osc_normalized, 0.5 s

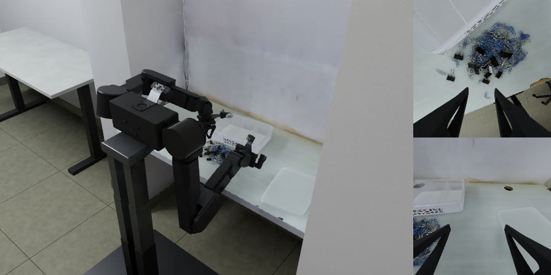R 443 -231 120, 93 0 -36, 0 -100 1, 99. L 436 54 113, 3 -8 -100, -50 -87 5, 49. Camera -818 -1002 1214, 63 53 -56, 65 -76 0

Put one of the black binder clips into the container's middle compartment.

[0.000, 0.000, 0.000, 0.000, 0.000, 0.000, -0.99, 0.170, -0.078, -0.090, -0.190, -0.178, -0.482, 0.29]
